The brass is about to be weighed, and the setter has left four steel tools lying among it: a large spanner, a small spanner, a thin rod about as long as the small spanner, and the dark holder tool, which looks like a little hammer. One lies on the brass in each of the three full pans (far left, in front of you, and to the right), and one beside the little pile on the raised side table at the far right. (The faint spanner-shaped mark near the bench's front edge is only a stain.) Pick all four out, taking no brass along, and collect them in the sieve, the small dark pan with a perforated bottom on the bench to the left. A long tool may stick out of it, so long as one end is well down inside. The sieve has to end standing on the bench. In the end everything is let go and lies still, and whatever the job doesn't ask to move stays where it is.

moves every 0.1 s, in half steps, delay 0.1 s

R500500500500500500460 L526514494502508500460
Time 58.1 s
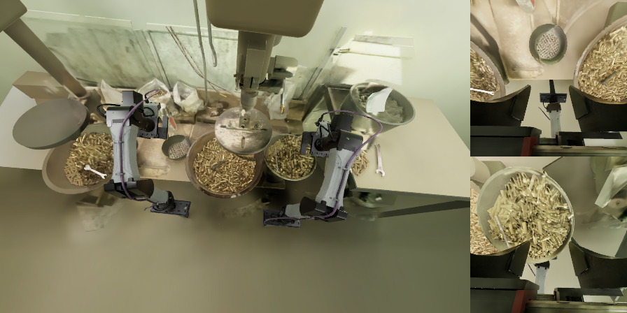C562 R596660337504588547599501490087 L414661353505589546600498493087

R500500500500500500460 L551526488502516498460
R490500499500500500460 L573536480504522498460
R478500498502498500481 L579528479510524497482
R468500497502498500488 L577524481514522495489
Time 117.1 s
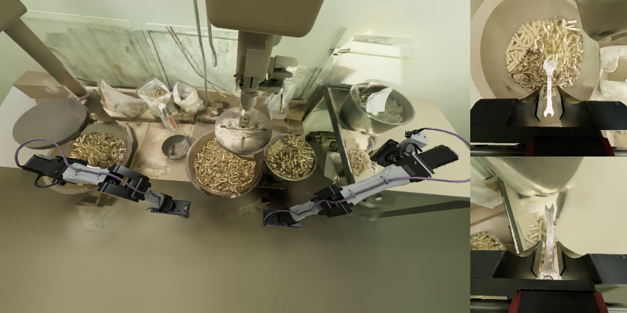C562 R661642330532552579591506459033 L322683323438560550528457586028

R397508493495506514490 L581508489508490479490
R411504493495506512490 L572506492506492481490
R407500490497506510490 L572506500503494486490
R405502488497506510490 L575514506501498486490
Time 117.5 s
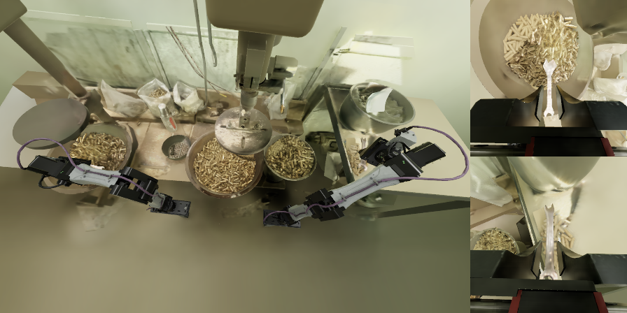C562 R649642331529553580591510460033 L330678322438560550525454585028

R395510489495506512490 L585520509499498484490
R413506489495506510490 L569522504497498486490
R414508485497506510490 L565524505495498488490
R412514483495508512490 L567530508491500491490
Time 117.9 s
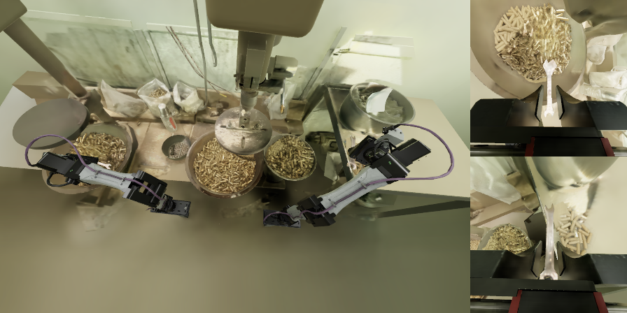C562 R636640332526553581592512462033 L339675324439559553527453584028

R400520486495506514490 L575534514489502491490
R419514487497506512490 L563530507491500491490
R420514481497508512490 L557530507489502493490
R420518481497508512490 L557536509490504495490
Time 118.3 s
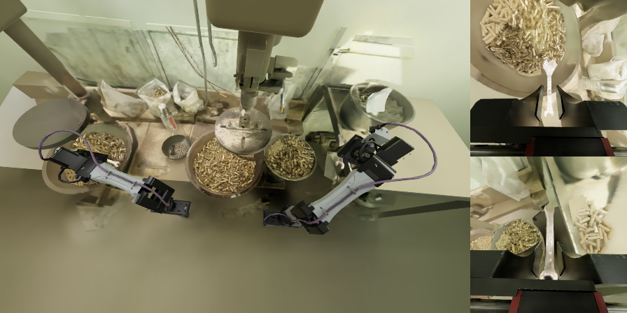C562 R623641332522553582592516465033 L349674328440558555533455583028

R406524484497506514490 L568540518486508495490
R424520482497508510490 L555538509487506493490
R430516480499508510490 L547536510488506495490
R432518480501508510490 L545540510488508495490
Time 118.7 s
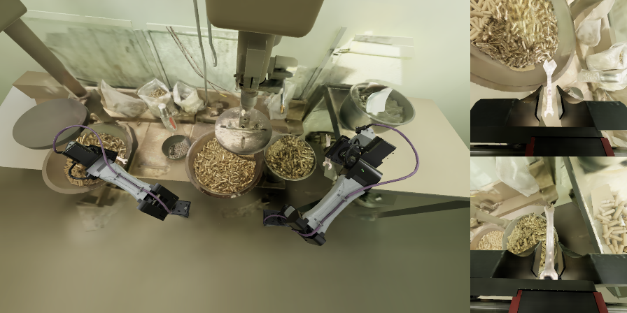C562 R609642332516554583593520469033 L358673333444558559541458581028

R420526481501506512490 L554544518486512497490
R438518481501508510490 L543540512488510497490
R444512483505508508490 L537538511488508497490
R444514483507510509490 L535542513486510499490
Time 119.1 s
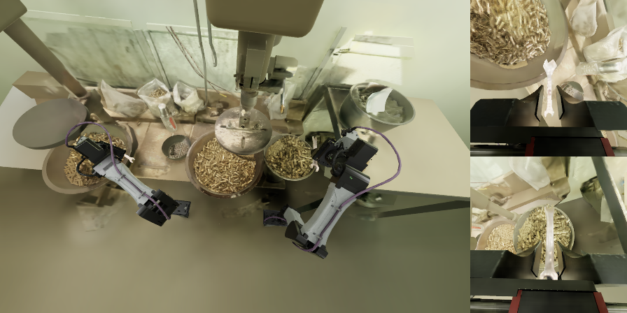C562 R595644330508554583593526474033 L365674338448558563549460577028

R430522484505506512490 L542544519486514499490
R449514486507508509490 L533542513488510499490
R457510486509510509490 L529538512488510501490
R457514488511508511490 L529538516488512503490
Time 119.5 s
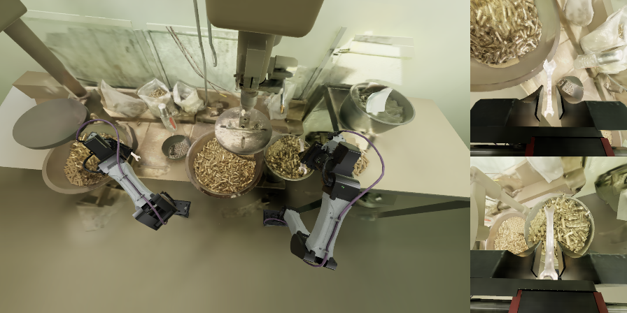C562 R582647328499554584593531481033 L371676342454559566557462573028

R441520485511504513490 L536538525488518503490
R459510489511508511490 L523534516488512503490
R463508491513510513490 L522532520490512505490
R463510495515510515490 L522536526489514507490
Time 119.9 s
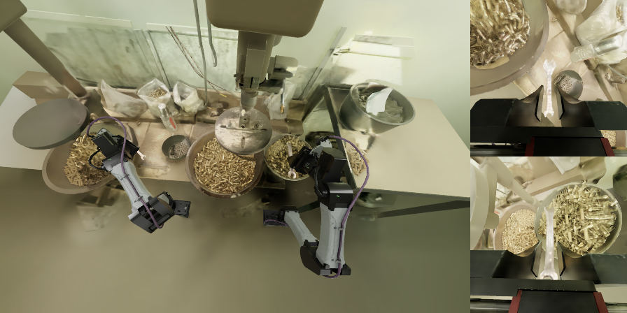C562 R570650324489553584592537489033 L378678347461561569565465568028

R451518494513504517490 L529540532489518507490
R445520493514504519490 L529544536489518507490
R448514496516506523490 L527546538489518509490
R448514500516508523490 L525546540489518509490
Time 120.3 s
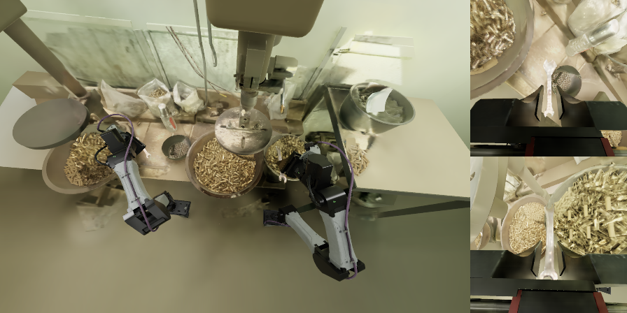C562 R558655320477551583590543499033 L385679352468561572574468560028

R450514506514512525490 L523546540491518509490
R447516513514514527490 L521546538491518509490
R445516513514516529490 L523546538491518511490
R465504515514518527490 L514540529491512509490
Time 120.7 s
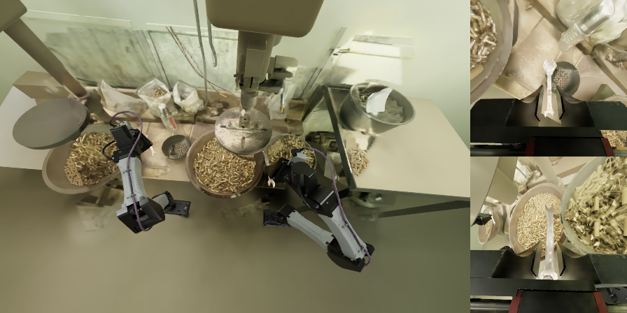C562 R545661317465548580586550507033 L391682358476562575582471550028

R465502519514522527490 L517542531493512511490
R458504522514522529490 L519544531493512511490
R443516519512520529490 L527548538493516511490
R457512518510518525490 L516546529491512509490
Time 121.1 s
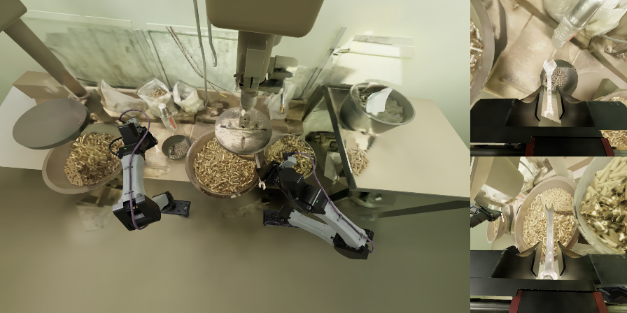C562 R535666316460544580582557509033 L397684363482562576587474541028

R456512526510524525490 L516548529491512511490
R450514526512524525490 L521548530493514511490
R436522523512522527490 L531550538493518513490
R456514524510522523490 L520548528493512511490
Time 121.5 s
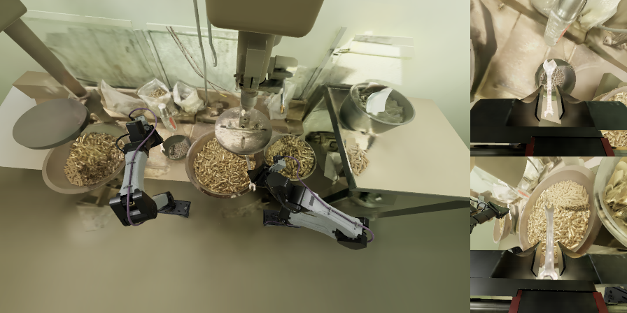C562 R525672316457541580578562509033 L402687368488563577592478532028

R456506528512524525490 L520554528493514511490
R450500530514524527490 L525558530493516513490
R446500527514522529490 L529560534493518515490
R438502529514522527490 L535574533493520515490
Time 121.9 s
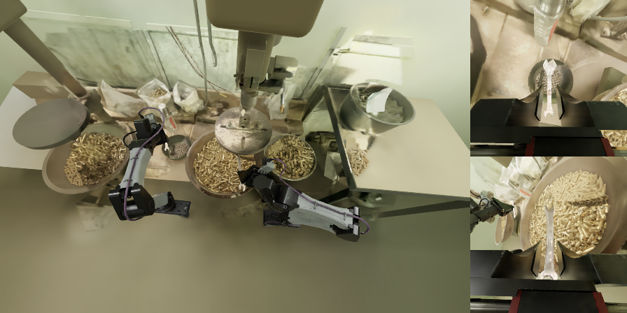C562 R515678317457539582575565508033 L408690373494563577596481522028

R435498534514522527490 L533582533495520516490
R444486531516522529490 L524580528495516514490
R443482533516522529490 L512586519497510512490
R441476535519520531490 L499586512499504510490
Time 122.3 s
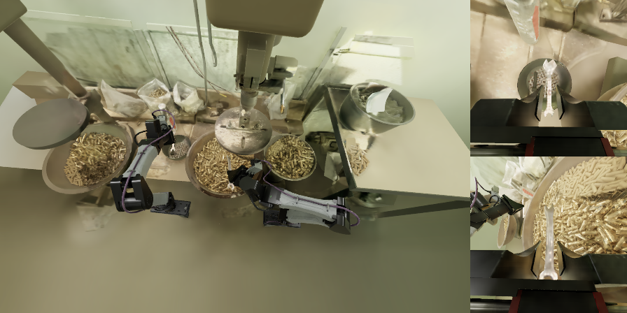C562 R502682320457535583572569509033 L415699377501565576598486511028

R445476535518520527490 L497584506501502508490
R439468537518518529490 L496582504499500508490
R435456538521518530490 L494576504501498506490
R431446540523518530490 L494572504501498506490
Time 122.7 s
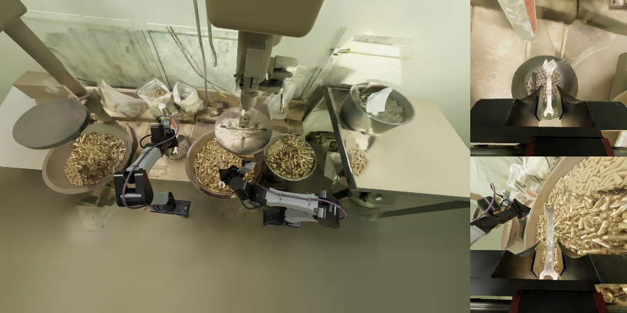C562 R491687324457530585569571510033 L415709378502565576599487508028

R429442540523516530490 L492570503501498506490
R435440538523516530490 L492564501499498506490
R445442533520516528490 L492556499499496506490
R458446530518516525490 L494548497
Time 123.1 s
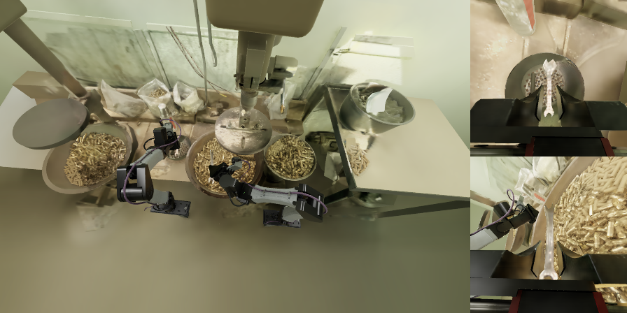C562 R478686329456522587564575514033 L415716379502565576599488508028

R470450525516514523490 L494546495
R480452520514514521490 L493544493496496504490
R485458517512514519490 L493544491496496504490
R489460517511514517490 L493544489494496504490
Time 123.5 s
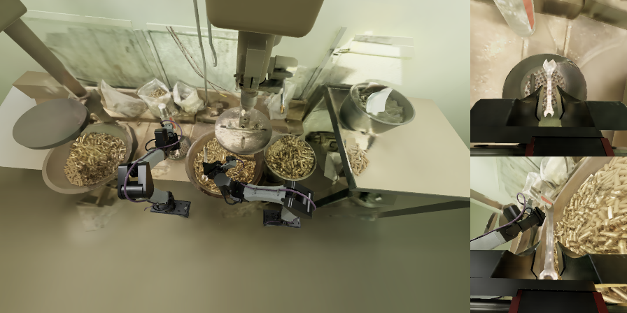C562 R471684331455515588560578517033 L415718380502563577599488508028

R493462517509514515490 L493544487494496504490
R495466514509514515490 L493542487494496504490
R495466514509514513490 L493544485494496504490
R495468516509514513490 L493544487492496503490
